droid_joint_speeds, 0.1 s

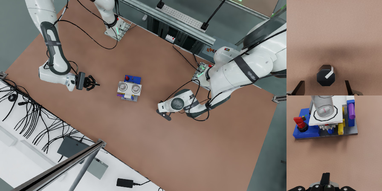R joints -15 39 32 -95 22 114 -107, 569 -259 126, -36 57 -74, 92 36 -17, 2. L joints -2 14 -21 -140 8 152 -26, 435 325 47, 0 -1 -100, -7 -100 1, 64. Camera 594 201 971, -16 -10 -98, -51 86 -1

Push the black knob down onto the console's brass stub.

[-0.27, 0.33, 0.10, 0.20, 0.06, -0.16, -0.68, 0.98, -0.03, 0.06, 0.04, 0.01, 0.04, 0.05, -0.03, 0.28]
